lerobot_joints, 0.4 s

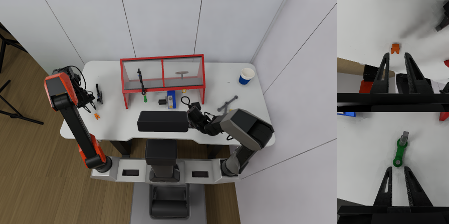R joints 48 98 -28 -10 -19 30, 231 -147 35, 59 16 -79, 26 -96 0, 20. L joints 23 129 -96 76 -7 -18, 278 423 43, -22 -21 -95, 67 -74 1, 25. Camera -194 -37 892, 48 3 -87, 4 -100 -2
{"right_j1.pos": 48.2, "right_j2.pos": 97.7, "right_j3.pos": -28.3, "right_j4.pos": -9.7, "right_j5.pos": -18.8, "right_j6.pos": 29.5, "right_grip.pos": 20, "left_j1.pos": 22.8, "left_j2.pos": 129.4, "left_j3.pos": -96.3, "left_j4.pos": 76.0, "left_j5.pos": -6.6, "left_j6.pos": -17.6, "left_grip.pos": 25}

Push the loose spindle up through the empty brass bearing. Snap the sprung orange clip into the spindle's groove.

{"right_j1.pos": 47.2, "right_j2.pos": 100.9, "right_j3.pos": -27.7, "right_j4.pos": -13.8, "right_j5.pos": -18.5, "right_j6.pos": 28.5, "right_grip.pos": 30, "left_j1.pos": 22.4, "left_j2.pos": 128.8, "left_j3.pos": -91.2, "left_j4.pos": 71.4, "left_j5.pos": -6.5, "left_j6.pos": -17.9, "left_grip.pos": 25}
